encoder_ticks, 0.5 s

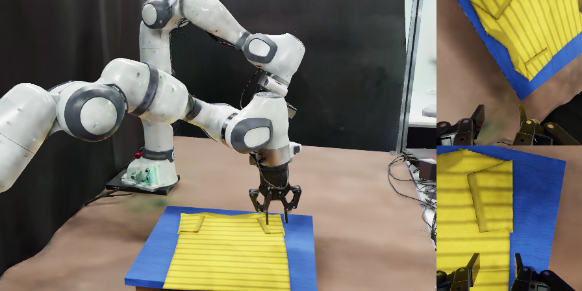R joints 53 43 -9 -75 7 124 -61, 530 33 164, 8 8 -99, 97 22 10, 47. L joints -9 -2 -14 -119 -25 99 12, 388 251 308, -41 -29 -87, -35 -83 44, 46. Camera 668 -1144 765, -24 92 -31, 97 25 0
2651,2537,1941,1198,2126,3455,1355,47,1947,2025,1888,697,1762,3176,2190,46

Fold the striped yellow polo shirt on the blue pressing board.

2657,2579,1924,1291,2106,3378,1388,47,2031,1748,1976,520,1685,3209,2059,47
